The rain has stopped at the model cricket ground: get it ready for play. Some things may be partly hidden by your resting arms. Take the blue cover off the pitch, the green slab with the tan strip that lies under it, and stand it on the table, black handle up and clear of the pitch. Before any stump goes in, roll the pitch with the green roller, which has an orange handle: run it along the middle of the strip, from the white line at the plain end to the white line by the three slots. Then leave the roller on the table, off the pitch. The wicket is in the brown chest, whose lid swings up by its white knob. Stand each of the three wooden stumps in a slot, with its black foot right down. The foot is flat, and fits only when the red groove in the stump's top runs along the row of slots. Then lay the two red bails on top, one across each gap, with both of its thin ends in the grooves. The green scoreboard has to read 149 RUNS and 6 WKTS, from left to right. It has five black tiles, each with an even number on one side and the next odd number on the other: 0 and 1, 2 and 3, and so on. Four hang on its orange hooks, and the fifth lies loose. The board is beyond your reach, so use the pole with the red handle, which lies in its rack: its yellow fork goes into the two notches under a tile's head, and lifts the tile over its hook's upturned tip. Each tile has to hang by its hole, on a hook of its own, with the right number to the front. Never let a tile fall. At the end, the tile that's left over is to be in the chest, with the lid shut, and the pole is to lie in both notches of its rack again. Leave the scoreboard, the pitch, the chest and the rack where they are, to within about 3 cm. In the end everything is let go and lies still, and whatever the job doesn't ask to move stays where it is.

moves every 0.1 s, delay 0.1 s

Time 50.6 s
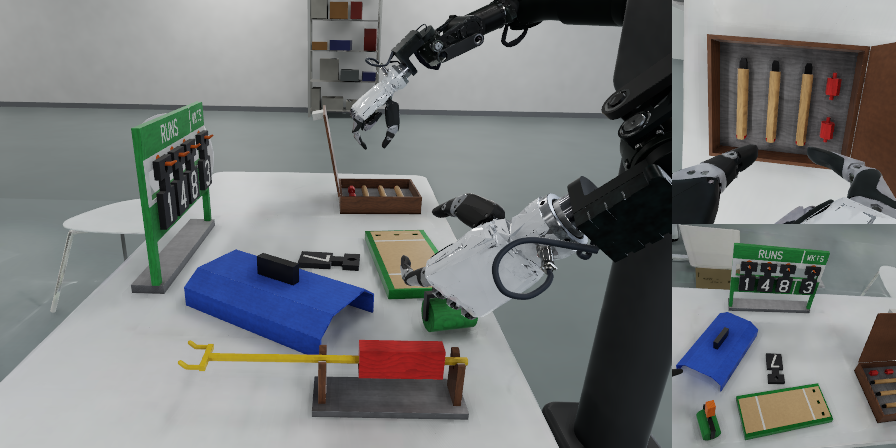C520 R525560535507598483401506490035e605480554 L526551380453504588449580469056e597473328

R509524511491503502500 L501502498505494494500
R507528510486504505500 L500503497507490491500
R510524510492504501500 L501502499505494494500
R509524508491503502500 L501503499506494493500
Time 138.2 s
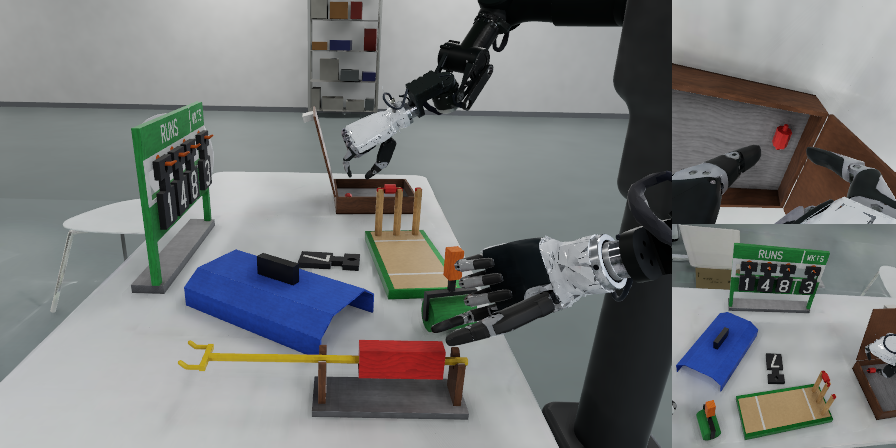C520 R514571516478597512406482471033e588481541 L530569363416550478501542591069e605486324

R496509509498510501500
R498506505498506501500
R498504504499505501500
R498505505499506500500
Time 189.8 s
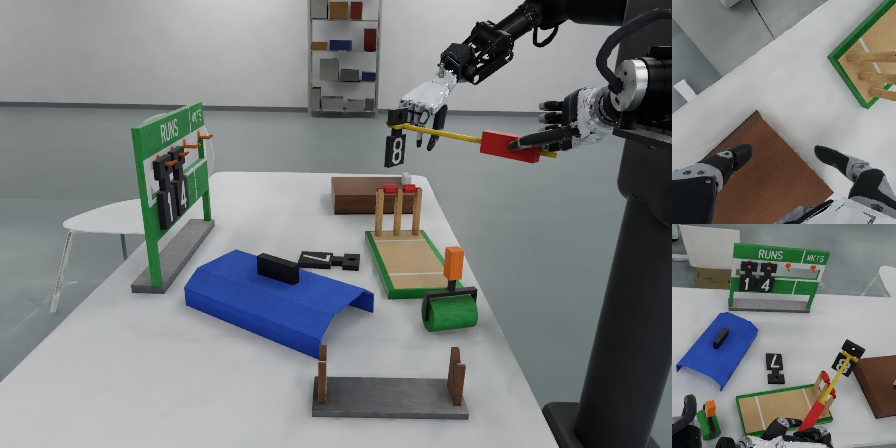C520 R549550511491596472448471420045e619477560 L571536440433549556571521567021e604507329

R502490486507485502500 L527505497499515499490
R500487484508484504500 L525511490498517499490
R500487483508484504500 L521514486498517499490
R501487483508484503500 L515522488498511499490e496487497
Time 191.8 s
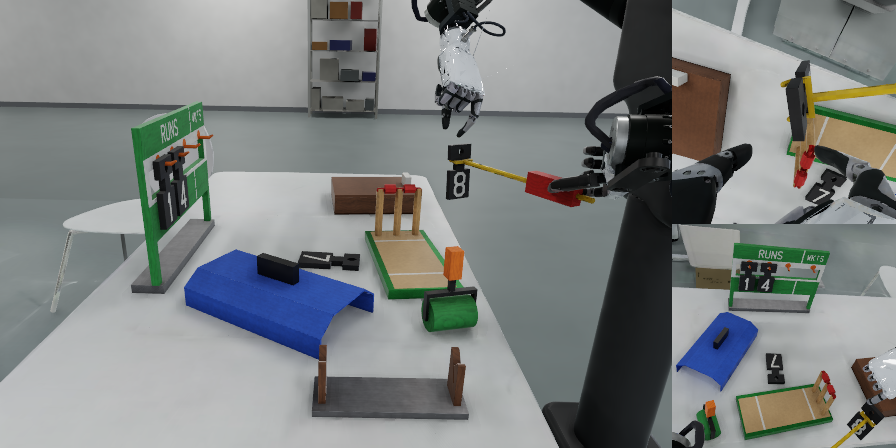C520 R556538485486599507533511406045e595447534 L585552436451552570587521544021e598499329

R502500492502495501500 Le488488502
R502499492502495501500 L494497500
R502499494501497500500 L501501499
R501500497 L502502499
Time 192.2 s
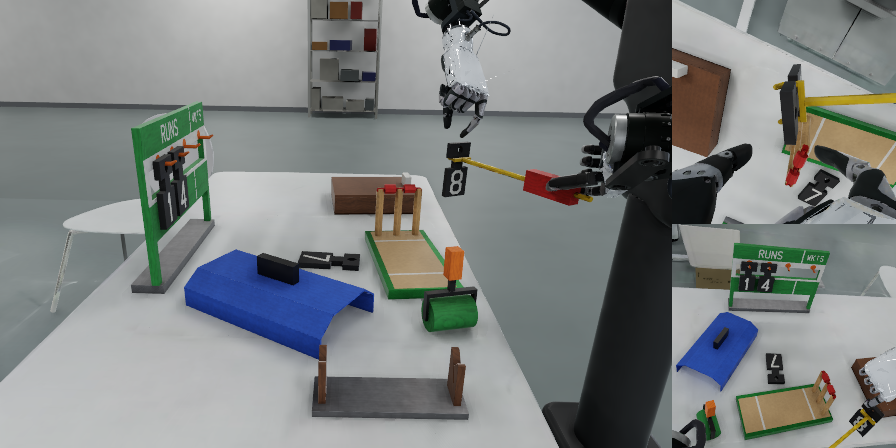C520 R556537483485598509537514408045e594446531 L585551436451551570587522544021e596497329

R500501497 L502501500
R499501497
R499500497
R499500498
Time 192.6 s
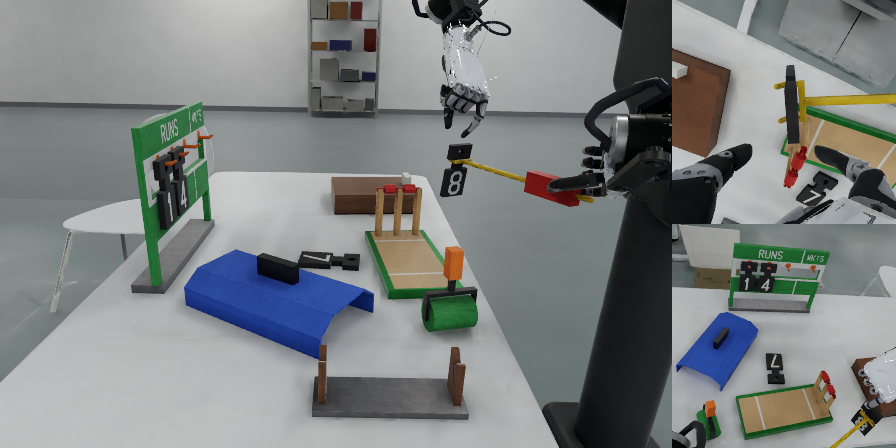C520 R557537483485598509538514408045e593446530 L585551436451552570587522544021e596497329

hold
hold
hold
hold
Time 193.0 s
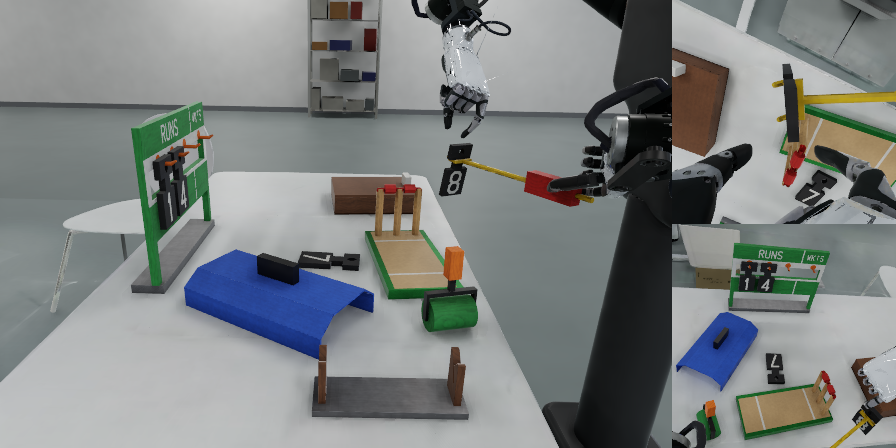C520 R556538483485599509538514408045e593446530 L585551436451552570587522544021e596497329

hold
hold
hold
hold
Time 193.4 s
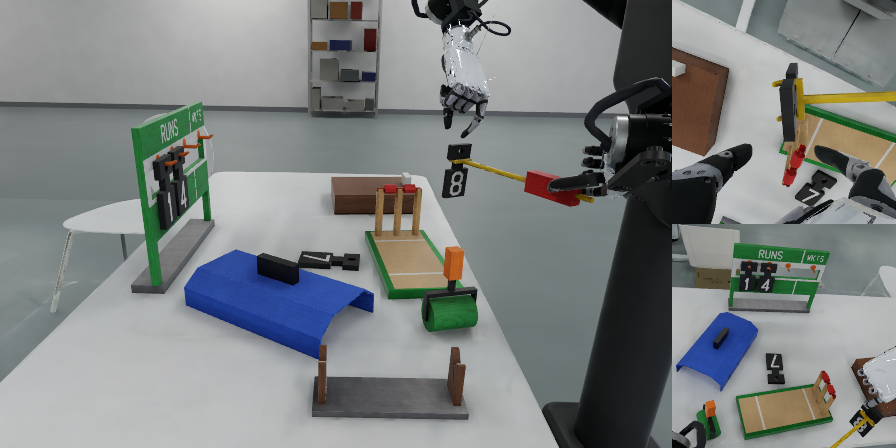C520 R556538483485598509538514408045e593446530 L585551436451552570587522544021e596497329

hold
hold
hold
hold
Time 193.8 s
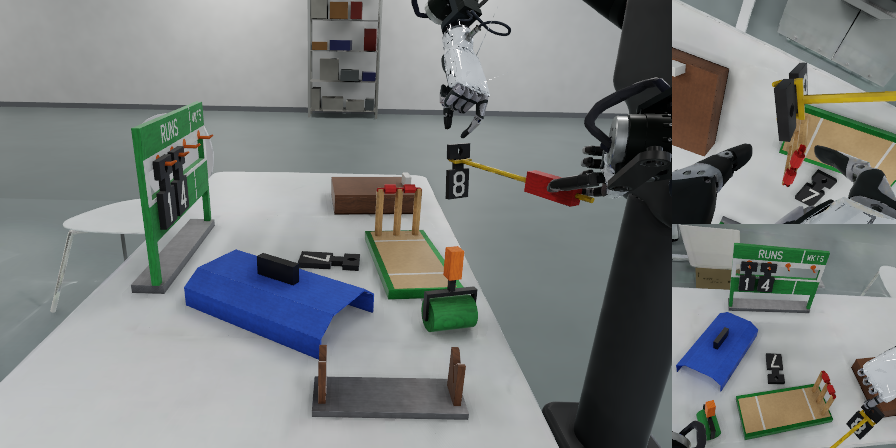C520 R556538483485598509538514408045e593446530 L585551436451552570587522544021e596497329

hold
hold
hold
hold
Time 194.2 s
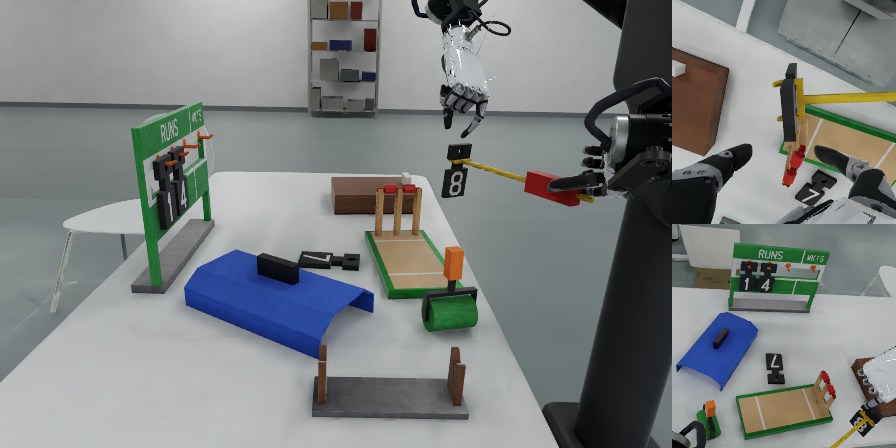C520 R556538483485598509538514408045e593446530 L585551436451552570587522544021e596497329

hold
hold
hold
hold
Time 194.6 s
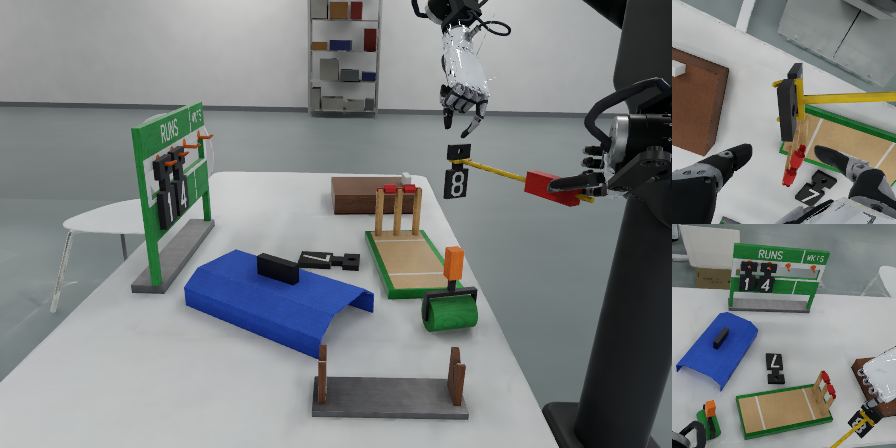C520 R556538483485598509538514408045e593446530 L585551436451552570587522544021e596497329

hold
hold
hold
hold
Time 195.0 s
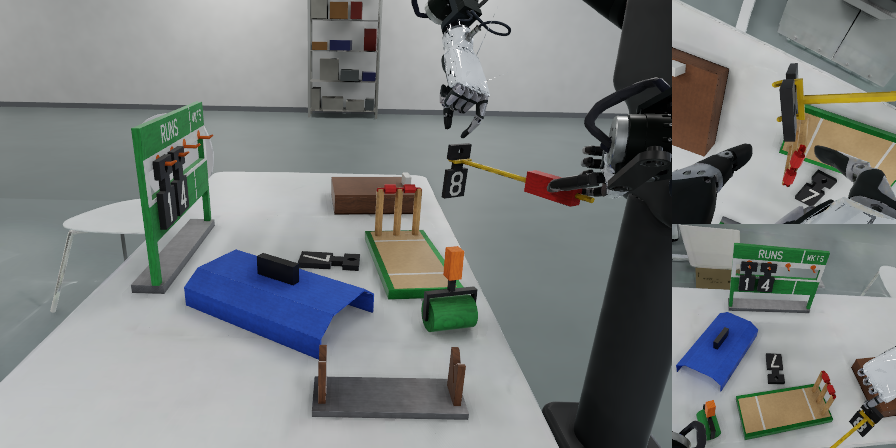C520 R556538483485598509538514408045e593446530 L585551436451552570587522544021e596497329

hold
hold
hold
hold
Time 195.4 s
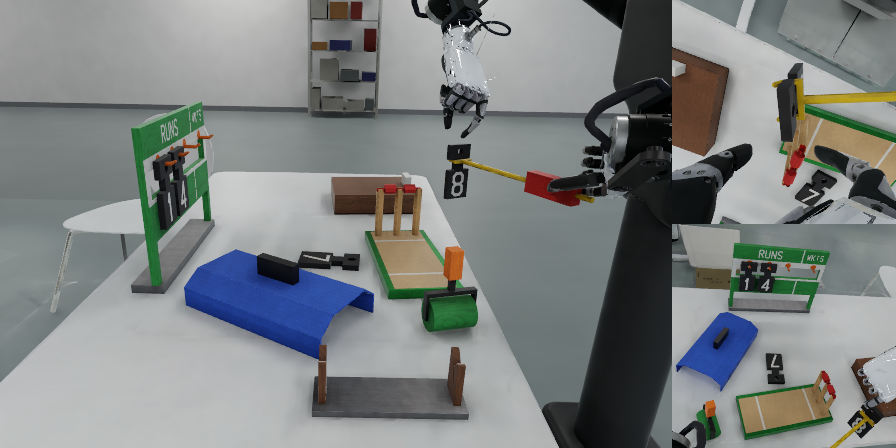C520 R556538483485598509538514408045e592447530 L585551436451552570587522544021e596497329

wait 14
R498512498
R496524497
R499525498
R501521499
R501513500 Le493493502
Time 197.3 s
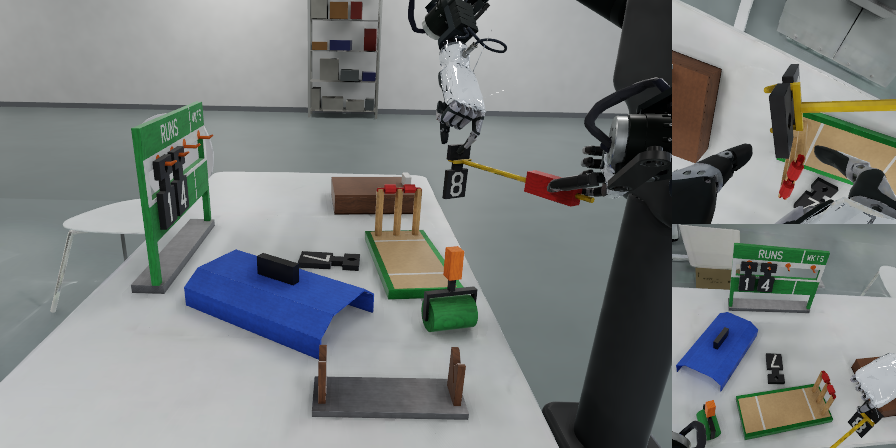C520 R555547482485598509538514409045e589450529 L585551436451552570587522544021e595496329

R501507500 Le492492502
R500503500500500500460 L495497501
R500501500500500500460
R499500500500500500489 L502502499
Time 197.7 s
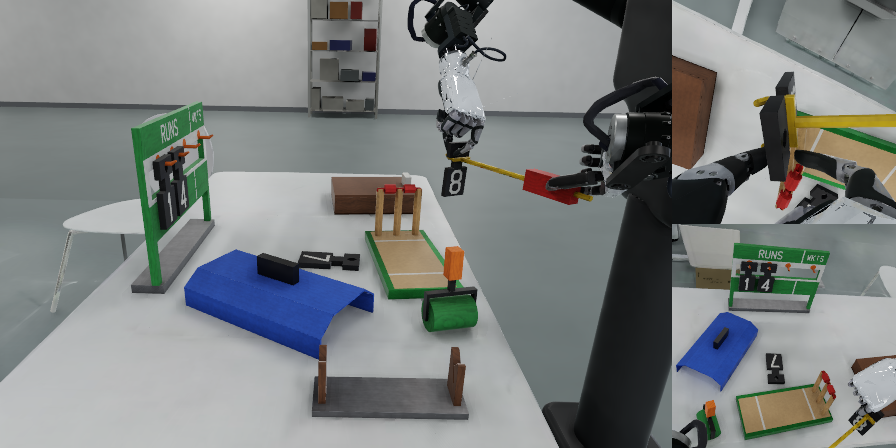C520 R556548482485598509538514409008e588452529 L585551436451551571587522544021e594495329

L501502499
hold
hold
R500495500
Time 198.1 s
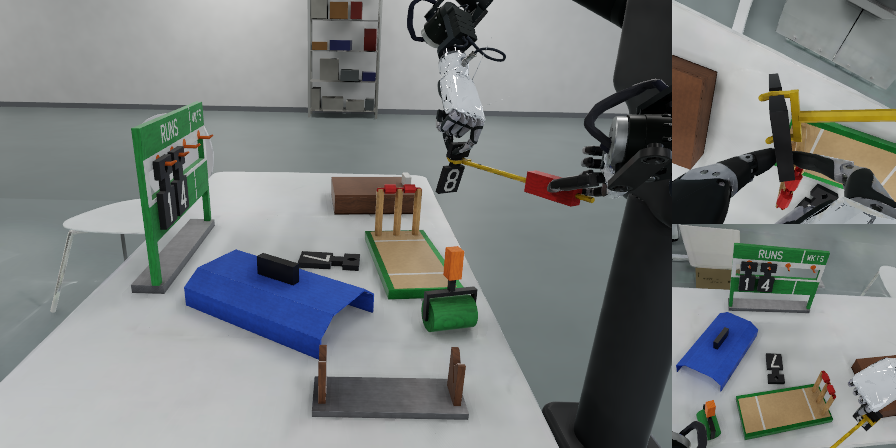C520 R555548482485598509538514409008e588451529 L585551436451552570587521544021e594495329

R500491500
R496493506
R494497512
R492499516
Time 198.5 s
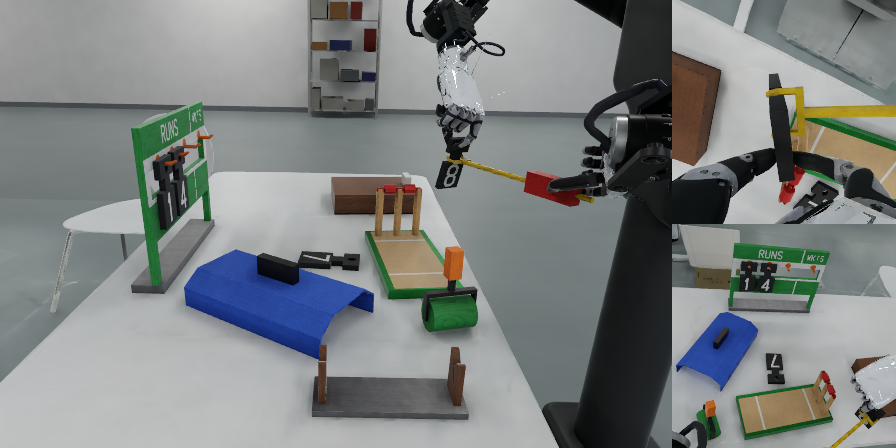C520 R554546484485598509539514409008e589451530 L585551436451552570587521544021e593494330

R492500516 Le494494502
R491500513500509501496 Le493493503
R490500510500517501496 L496497501
R490498508499519501496
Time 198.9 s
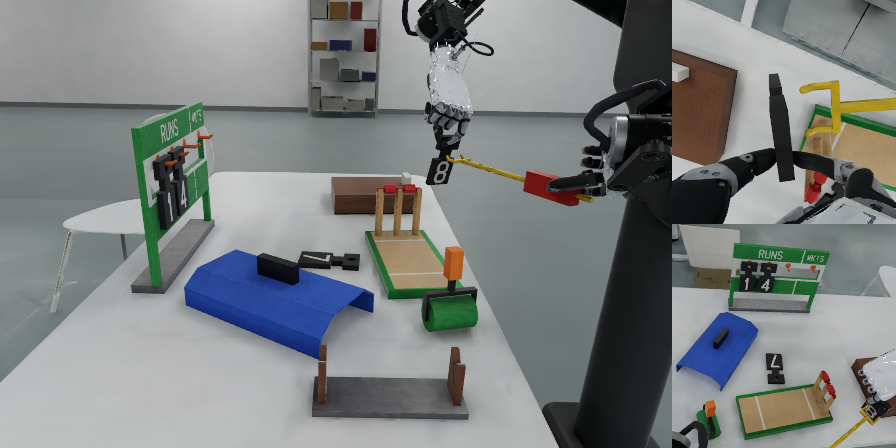C520 R550546489486598511527514405008e591451532 L584551436451551571587522544021e592493330

R490498508499518501496 L502501499
R491498508499518500496
R490498508499519500496
R490498508500519501496 Le494495503
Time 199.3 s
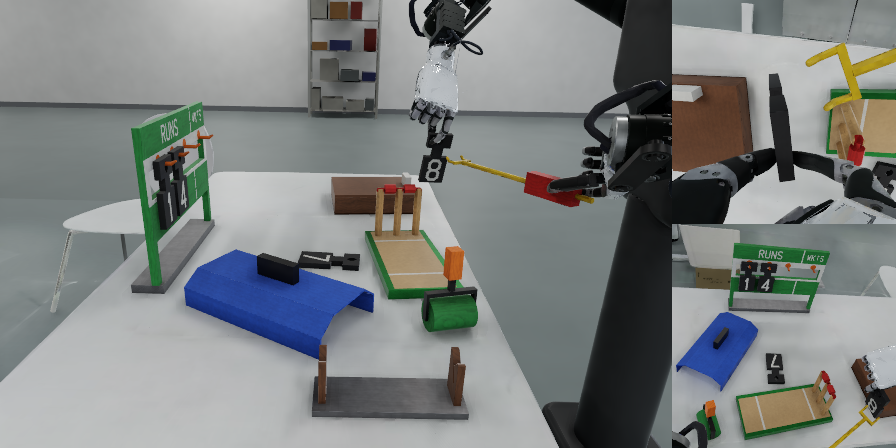C520 R546545492489598513499513401008e593451535 L585552435451552570587522544021e592493330

R491498508500518501496 Le493494503
R491498507499518501496 L498498502
R490499508500518501496
R490499508500518501496
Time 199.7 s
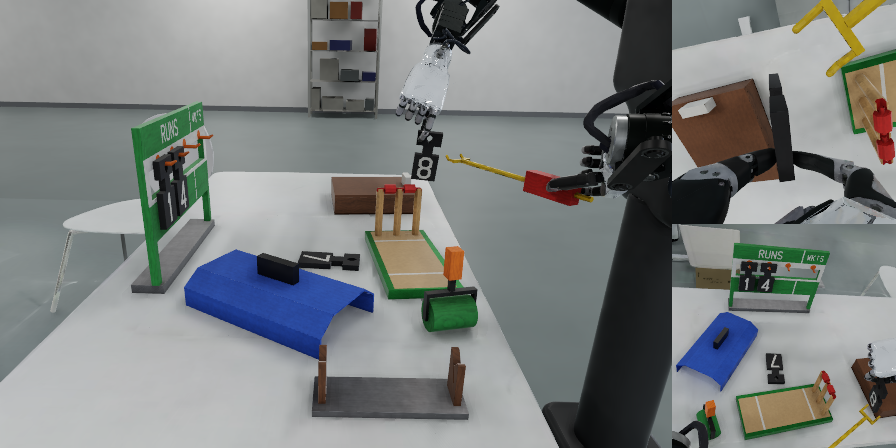C520 R542545496491598516472513405008e596450537 L585551436451552570587522544021e591492331

R490498507499518501496
R491498507499518500496
R490498507500518500496
R490498507500518501496
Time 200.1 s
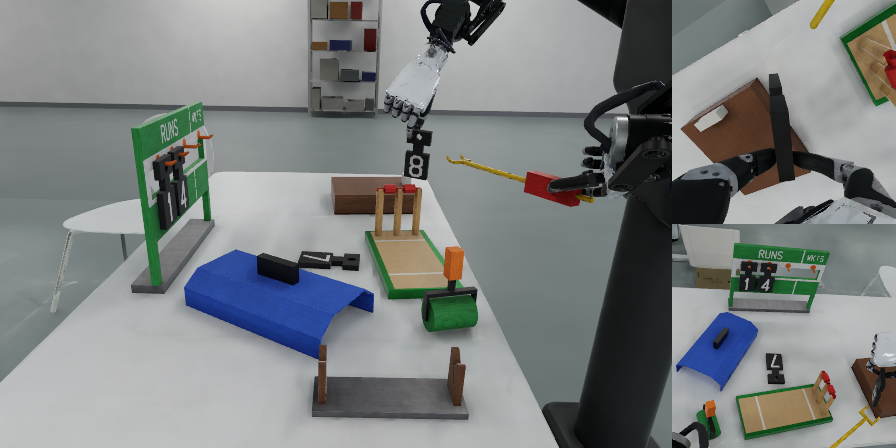C520 R538545499496598517446512417008e596450538 L585552436451552570587522544021e590491331

R491499506500518501496 Le495495502
R491499506500518501496 Le495495502
R490499506499518501496 L497498501
R491500506499518500496
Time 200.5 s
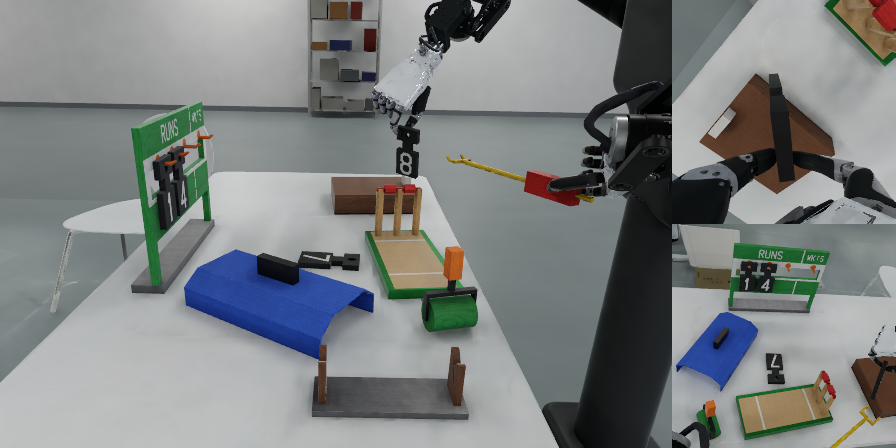C520 R533544502499599517422510438008e595450537 L585551436451551571587522544021e589491331

R492500507500518500496 L501502499
R491500507500517500496 L501501499
R491500506500517500496
R490499507500518501496
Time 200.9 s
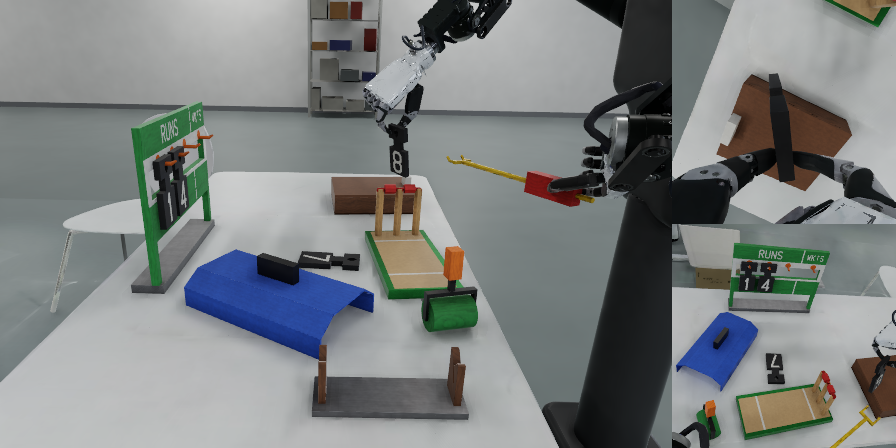C520 R530544505503599516410510458008e593450535 L585552436451552570587522544021e589490331

R490500506500518501496
R490500507500518500496 L496489497501501500490
R490500506500517500496 L493479495502501499490e501479497
R490500506500516501496 L485484509501496500490e491489505
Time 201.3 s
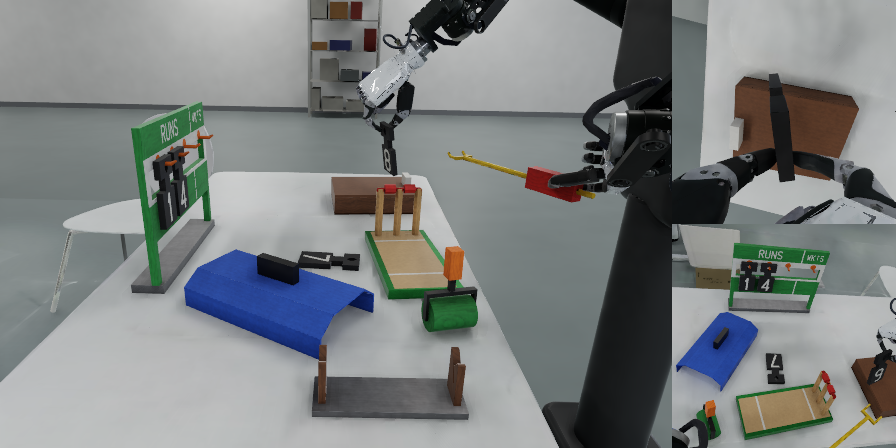C520 R525543508507599514401508487008e590451531 L583547435452552571587519546021e588489332

R492500505500514500496e491496483 L479491524500493502490
R493500504500511500496e492493481 L487496527501494501490
R491496503501510502496 L488499529501494500490
R492498503501511501496 L487501531500493500490
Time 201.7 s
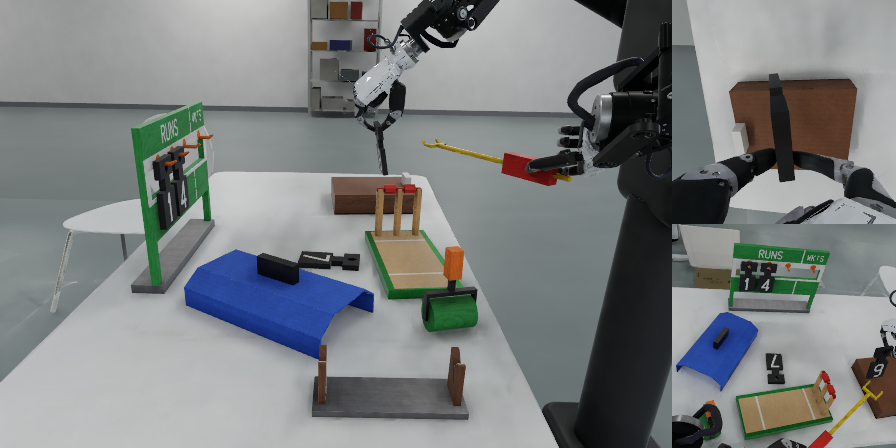C520 R522543510508599512400508504008e587451526 L576545444444551565581520555021e583490336

R492499503500511500496 L487501533500493500490
R496500502500507500496e495493481 L494500522501497500490
R494500504500510501496e494493477 L493501522501497500490e494523515
R488495504501514502496 L485503527500493500490e494530520
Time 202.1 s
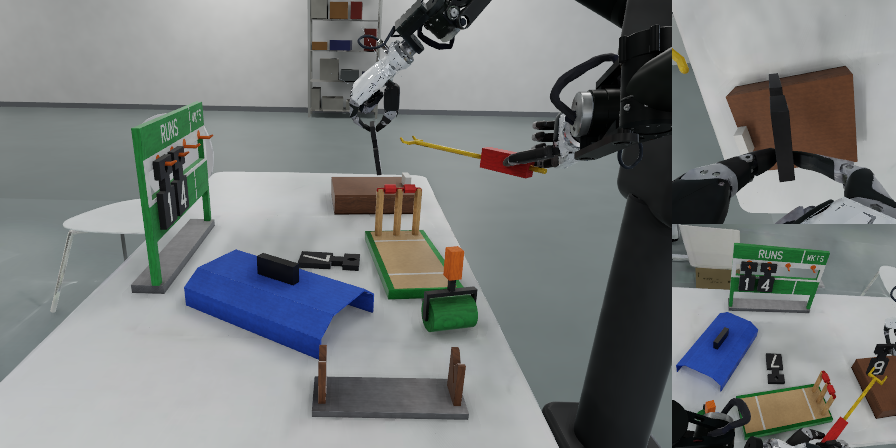C520 R519543512510599510403508523008e584450520 L568545456436550559575521563021e576498345

R492497503501509501496 L495506518500495498490
R494500503500510500497 L498503516500497499490
R492500506500517500497e491501473 L491503517499496500490
R489499507500518500497e490501462 L490502521500496500490e502527517
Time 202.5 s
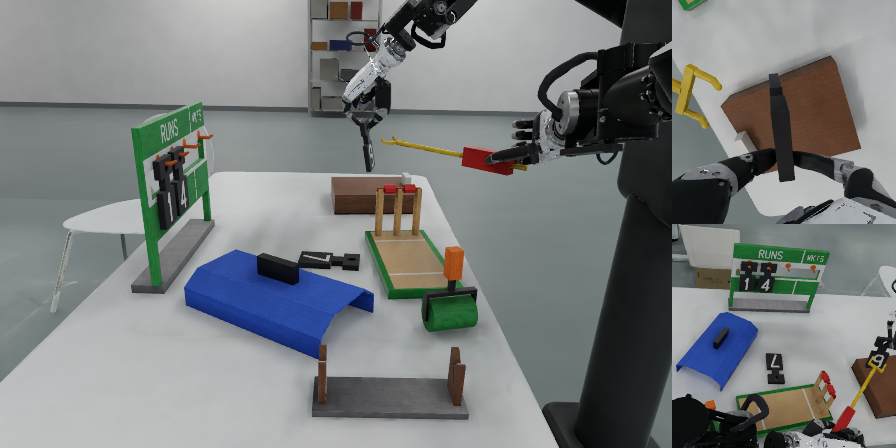C520 R517543514512599507409508541008e582451513 L565547462434551555571520567021e575505350

R486496503501516502497 L489502521501495500490e506531516
R490497500501508502497 L500508511500497497490
R493499501501507500497 L497503511500498499490
R494500505500512500497e495509473 L492502512500497500490e507519511
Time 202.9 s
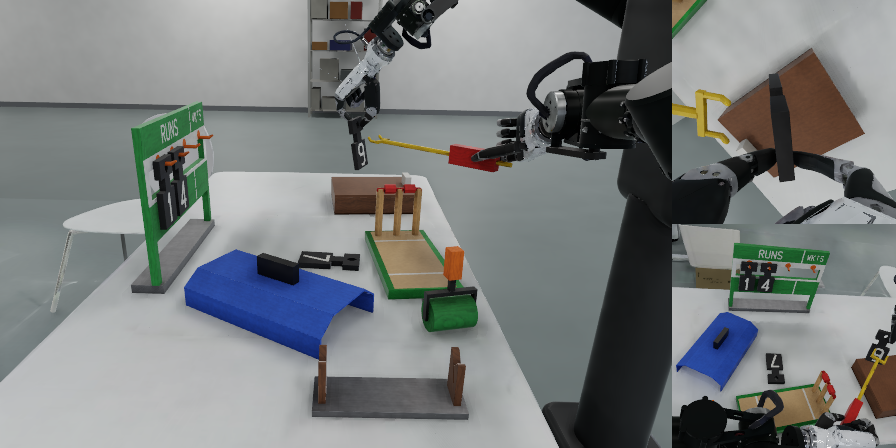C520 R514543516512599504418508557008e579453502 L561548468431551551567520571021e576513356

R492499502501510501497 L493501512500497500490e510523512
R495499498501504500497 L502506507
R498500499 L500503506
L496502506500498500490e509515507
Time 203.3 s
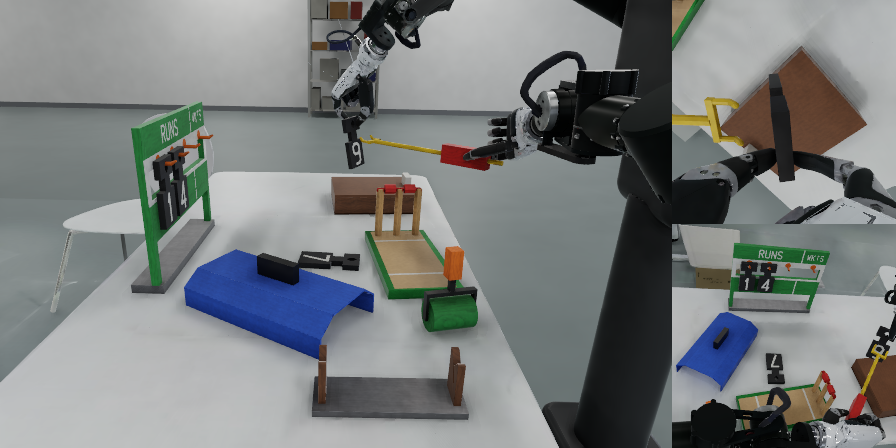C520 R511542516512599504424507565008e578455495 L559548472429551549565520573021e578519359

L496501506e512518507
Re501500491 L502505506
Re501500490 L498503505500499499490
R498498498 L497501505
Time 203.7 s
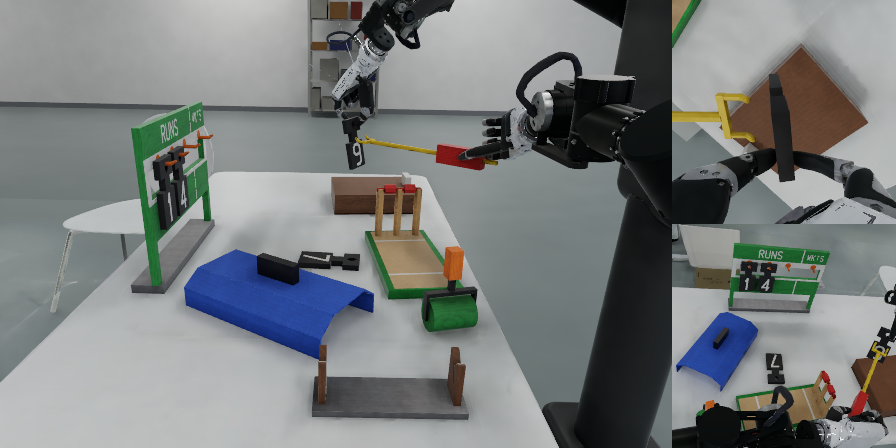C520 R511542516512599504424507565008e578456493 L558549474428551548564520575021e580523362

L497501505500498500490e508511507
L497500503e509512506
L503503502
hold
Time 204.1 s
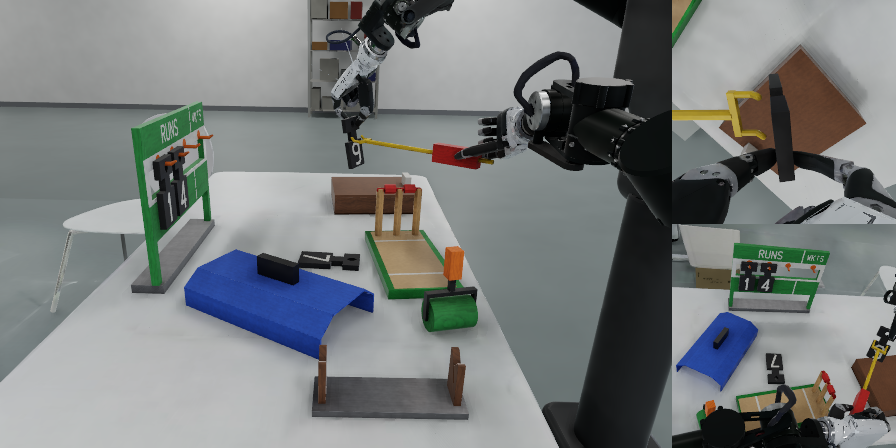C520 R511542516512599504424507565008e578456493 L557548475428551547562519576021e582526364

hold
hold
hold
hold
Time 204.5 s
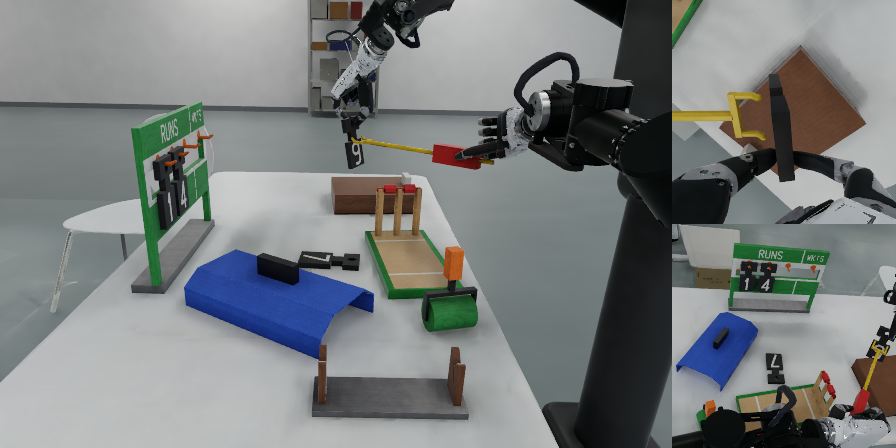C520 R511542516512599504424507565008e578456492 L557549475428551546562520576021e582526364

hold
L499499503501500499490
L498497506503500498490
L494497509
L491499509
L494498506e502505508
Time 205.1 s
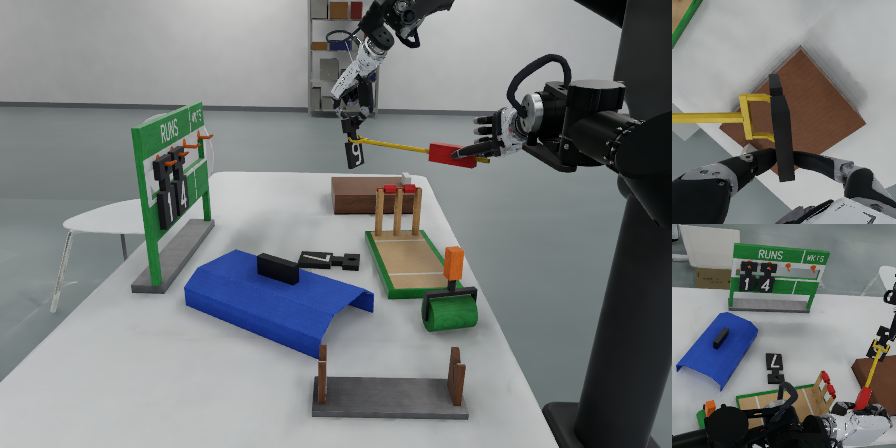C520 R511542516512599504424507565008e578456492 L554548478429551547563517576021e582527366

L495498506e503506507
L496502506
L495500506
L496499504
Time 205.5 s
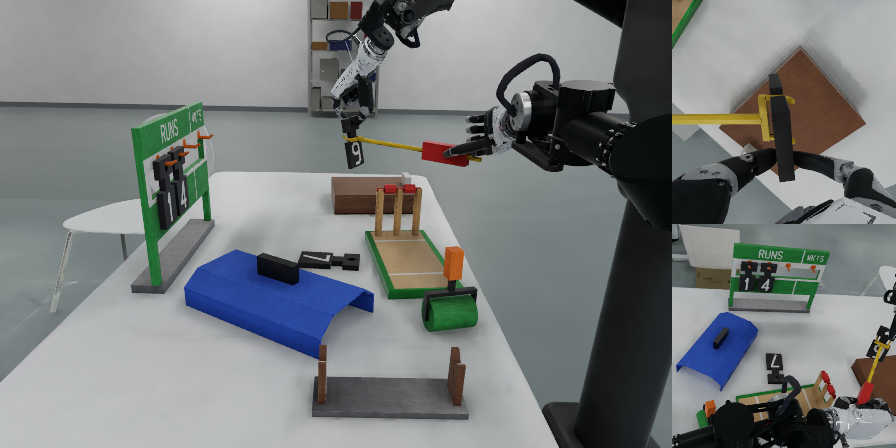C520 R511542516512599504424507565008e578456492 L552548480428551547562517576021e582528369

L498496503
L498493501
R501501499 L499492501
R501501499 L499491501
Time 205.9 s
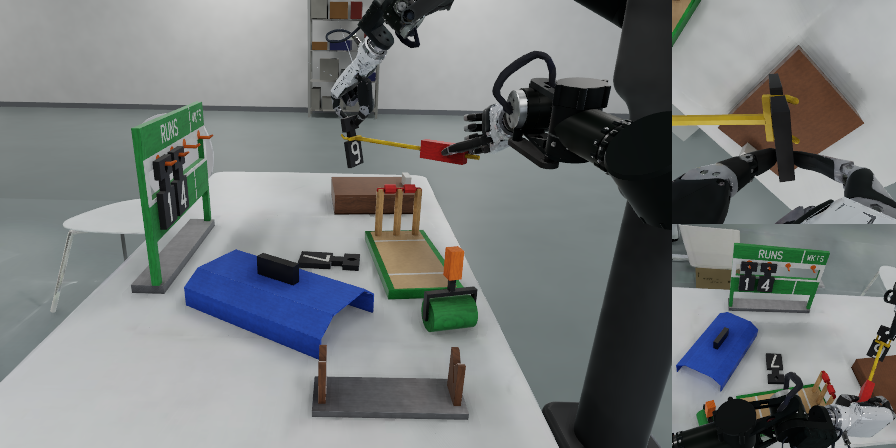C520 R511542516512599504424506565008e578456492 L552547480429552548563517576021e581527369

L498494500
L498496500
L498498500
L498498500
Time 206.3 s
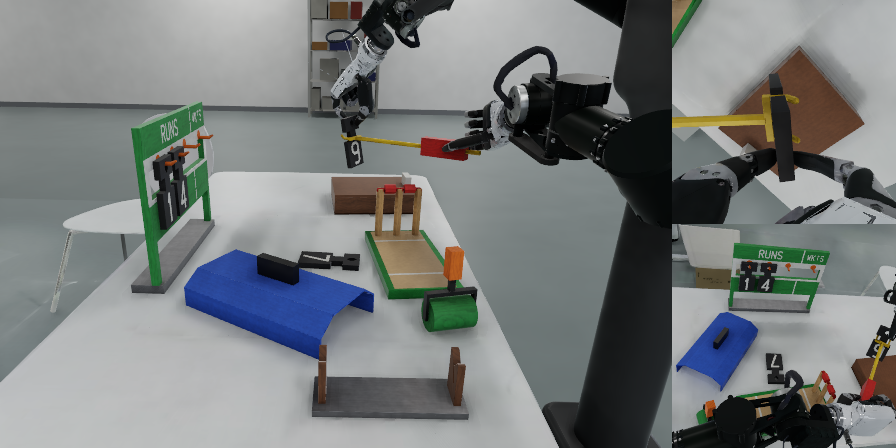C520 R511542516512599504424506565008e578456492 L552546481429551548563516576021e581527369

L498498500
L498498500
L498498500
L498498500
L498499500
L498499500
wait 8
L500500499
L502501499
L501500499502500502490
L499499499503500502490
hold
L500502498
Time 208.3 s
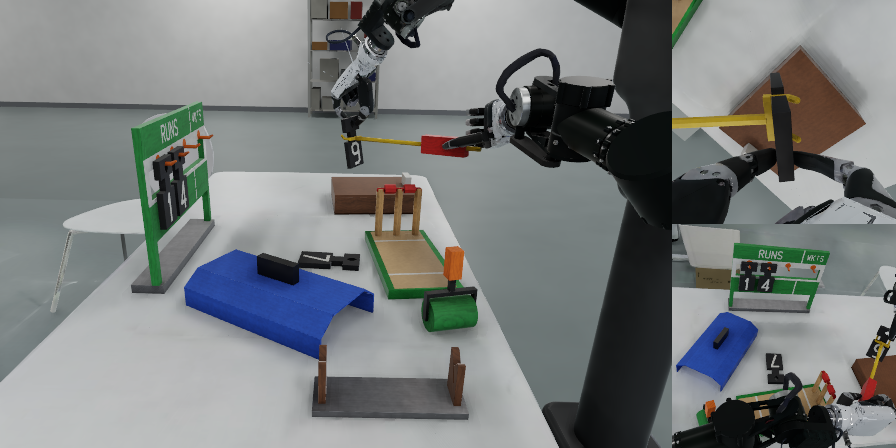C520 R511542516512599504424507565008e578456492 L552545480428548550563516576021e581527369

L500502499
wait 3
L502501498
L503501497500500501490
L503500498
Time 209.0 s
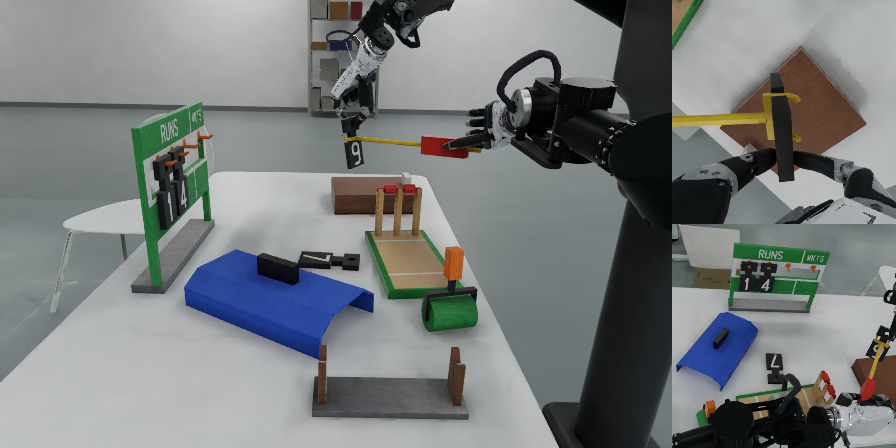C520 R511542516512599504424507565008e578456492 L552545479427548549562516577021e582528368

L503500499
L503500500501501501490
L503500501
L503500501
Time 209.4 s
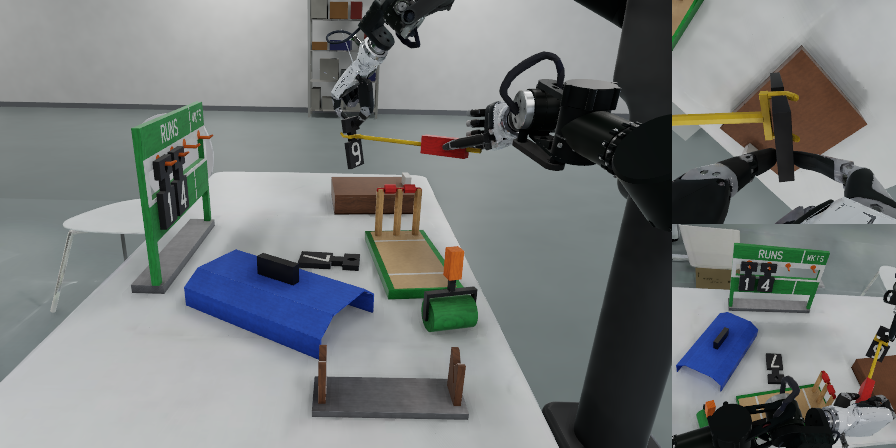C520 R511542516512599504424507565008e578456492 L552545479426546549562516577021e582528367

L503500501e505504500
L502500501e505504500
L503500501
hold
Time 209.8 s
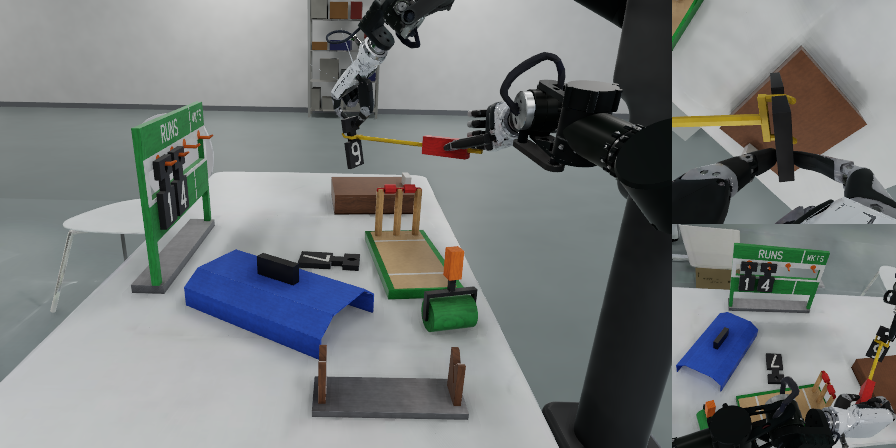C520 R511542516512599504424507565008e578456492 L552545479427547550562516577021e583529368

hold
hold
hold
hold
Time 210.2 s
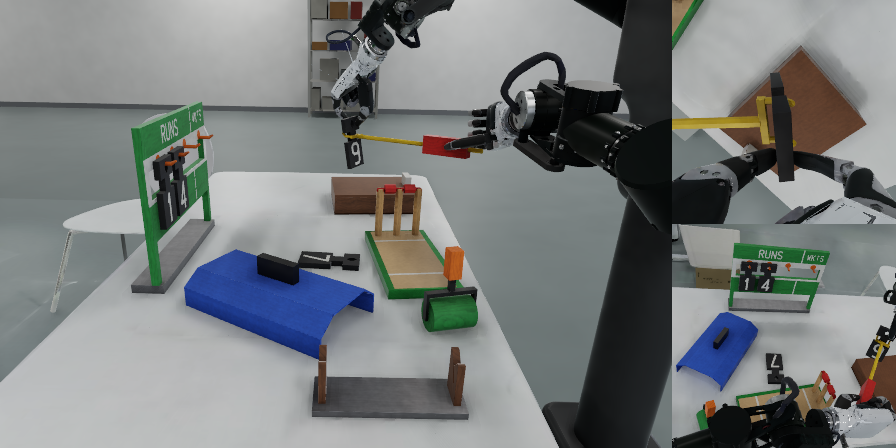C520 R511542516512599504424507565008e578456492 L552545479427546550562516577021e583529368

hold
L499501500502500500490
L498501501503500500490
L497502500
L498500499501500501490
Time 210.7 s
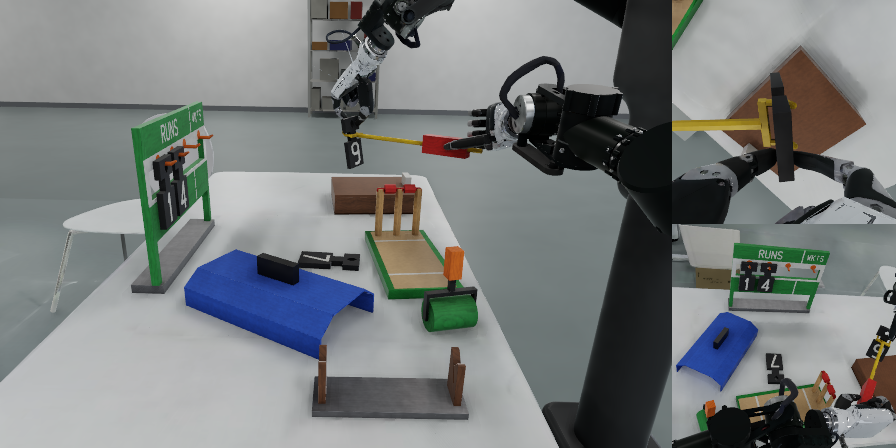C520 R511542516512599504424507565008e578456492 L552545480427545551562514577021e584529367

L498499499
hold
Le504503501
Le504503501
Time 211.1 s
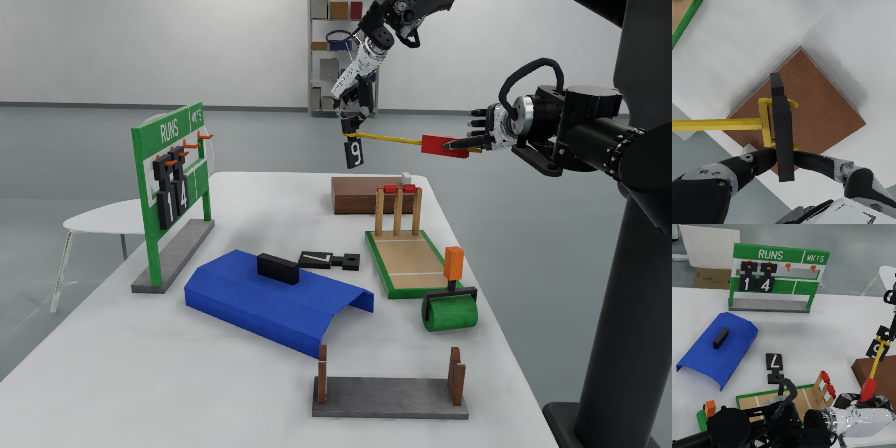C520 R511542516512599504424507565008e578456492 L551544479426544552562515577020e584529367

hold
hold
hold
hold
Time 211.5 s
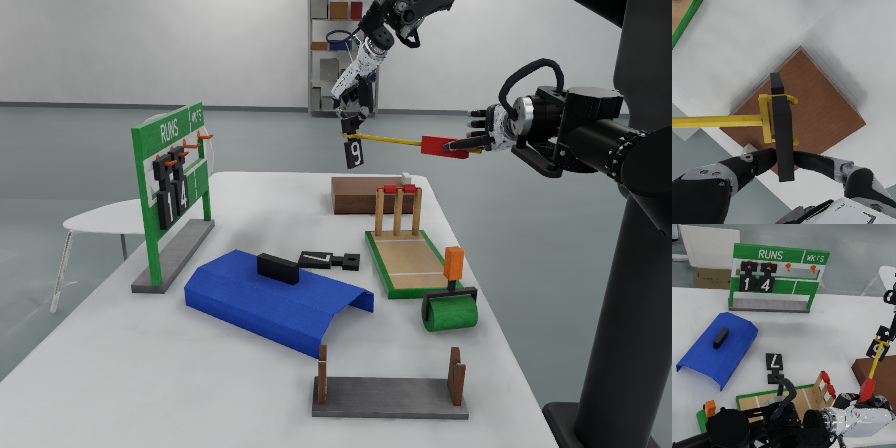C520 R511542516512599504424507565008e578456492 L552545479426544551562514577020e585530367

hold
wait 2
R500502500500500500507
R500504500
R500503500500500500514
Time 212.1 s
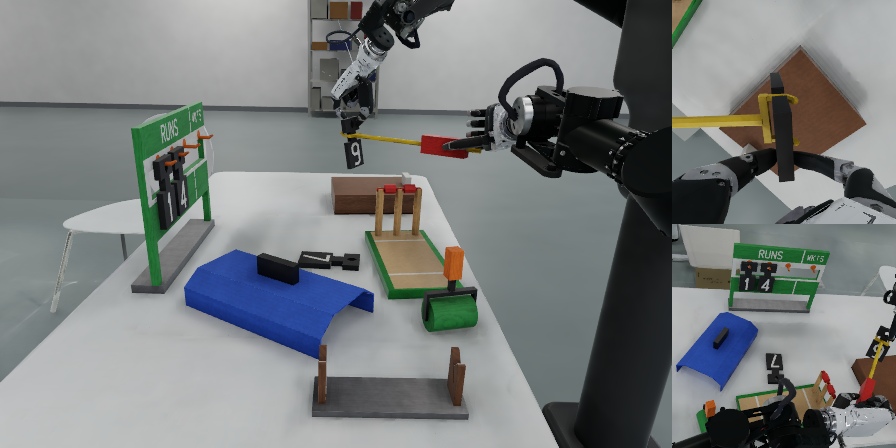C520 R511543516512599504424507565008e578456492 L552545479426544551562514577020e585530367

R500501499500500500511
hold
hold
hold
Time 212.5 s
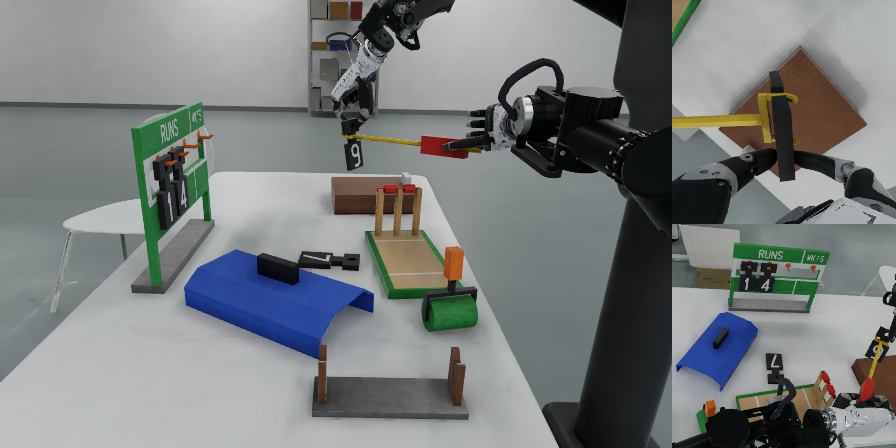C520 R511543516512599504424507565010e578456492 L552545479426544551562514577020e585530367

R500500500500500500528
R500500500500500500528
R500500500500500500514
hold
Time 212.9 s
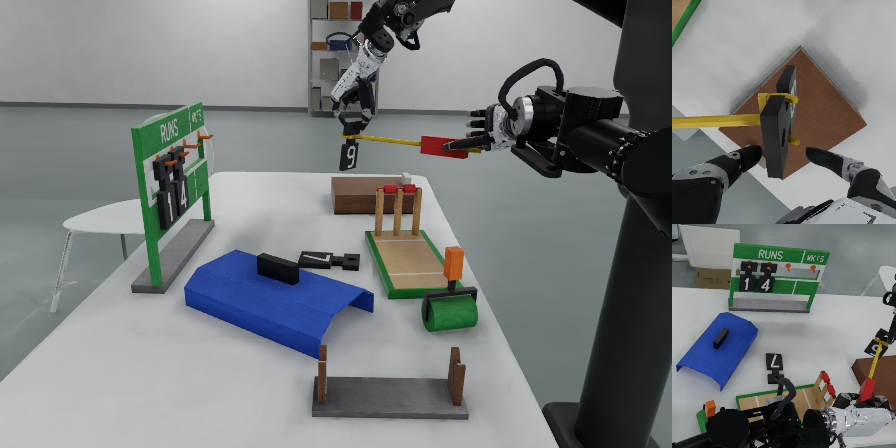C520 R511543516512599504424507565032e578456492 L552545479426544551562514577020e585530367

hold
hold
R500489500
R500479500
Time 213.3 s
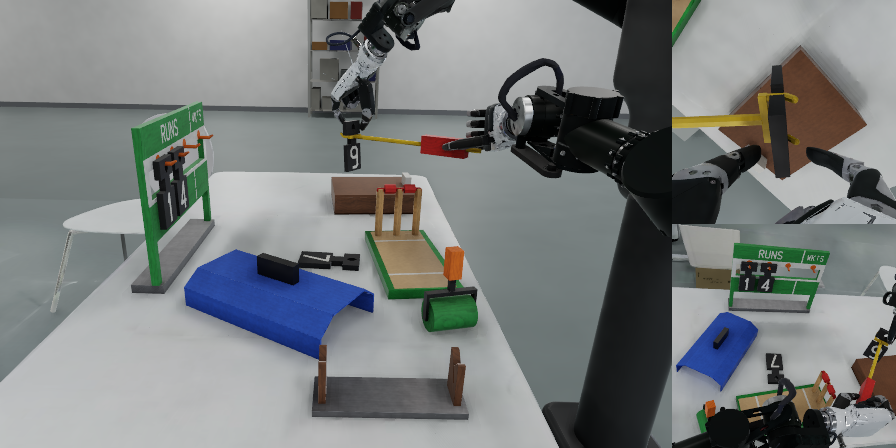C520 R512542516513599504424507565032e578455492 L552545479426544551562514577020e585530367

R499474500
R500474500
R500484500
R500495500e502497495
